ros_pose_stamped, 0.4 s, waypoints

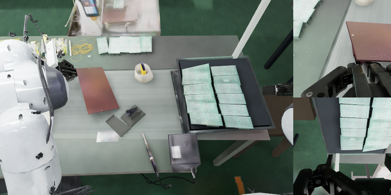R 350 -362 386, 48 -3 -88, -1 100 -4, 87. L 639 385 86, 24 -74 -62, -95 -30 -1, 11. Camera 9 53 951, 49 0 -87, -1 -100 0
right_pose: {position: {x: 0.3497, y: -0.3621, z: 0.3860}, orientation: {x: -0.011, y: 0.969, z: -0.016, w: 0.248}}
right_gripper: {position: 0.0872}
left_pose: {position: {x: 0.6389, y: 0.3846, z: 0.0858}, orientation: {x: 0.725, y: -0.535, z: 0.352, w: 0.254}}
left_gripper: {position: 0.0110}

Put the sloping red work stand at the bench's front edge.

left_pose: {position: {x: 0.6123, y: 0.3688, z: 0.1037}, orientation: {x: 0.623, y: -0.647, z: 0.304, w: 0.318}}
left_gripper: {position: 0.0000}
